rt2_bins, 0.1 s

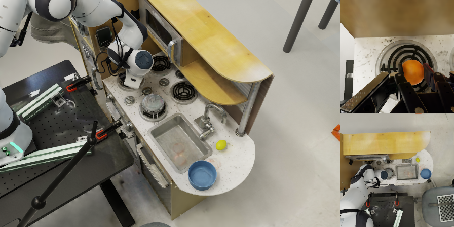R 550 168 125, 4 55 -83, 100 0 5, 37. Camera 191 -794 1363, 28 46 -84, 86 -51 0

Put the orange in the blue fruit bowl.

0 123 121 145 125 120 129 255
